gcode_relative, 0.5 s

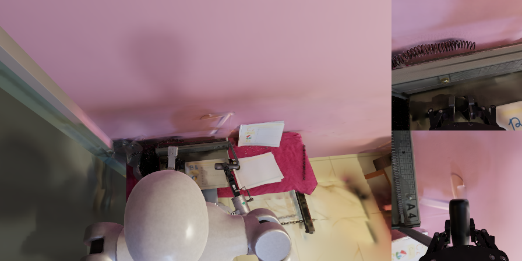R 273 -180 219, 96 26 11, -12 4 99, 28. L 366 48 75, 71 -10 -70, -14 -99 0, 22. Camera 17 -48 1237, 40 -2 -92, -9 -100 -2

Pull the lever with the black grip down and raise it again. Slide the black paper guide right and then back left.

T1 G91 G1 X-18.3 Y-0.4 Z-21.8 A-0.2 B-1.1 C-0.1 S15.9
T2 G91 G1 X0.0 Y0.0 Z0.0 A0.0 B0.0 C0.0 S12.3
